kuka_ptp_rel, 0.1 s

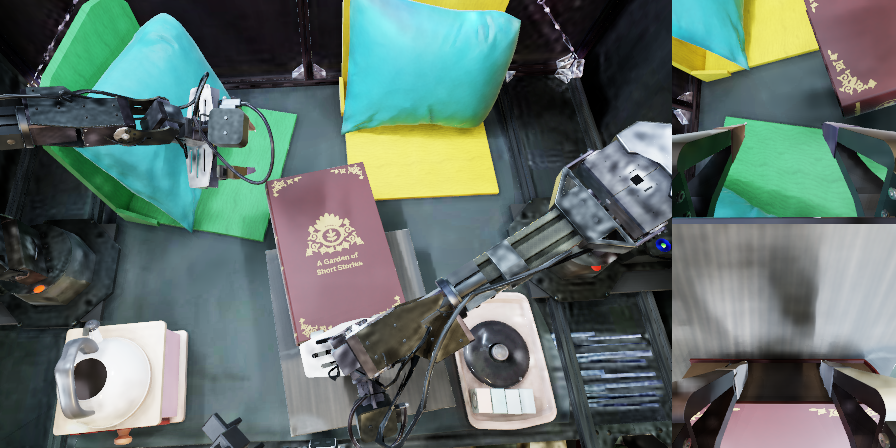R joints 26 21 -6 -11 77 -71, -161 -53 111, 18 4 -98, -18 98 1, 60. L joints 22 -14 38 1 25 30, 152 101 169, 25 -61 -75, -93 5 -35, 60. Camera -255 -24 793, 39 -2 -92, -5 -100 0

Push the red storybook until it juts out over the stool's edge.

R: PTP_REL {A1 0.89, A2 -2.04, A3 1.29, A4 -0.43, A5 -0.41, A6 0.73}
L: PTP_REL {A1 -0.44, A2 -0.71, A3 1.16, A4 -1.44, A5 -1.34, A6 3.18}
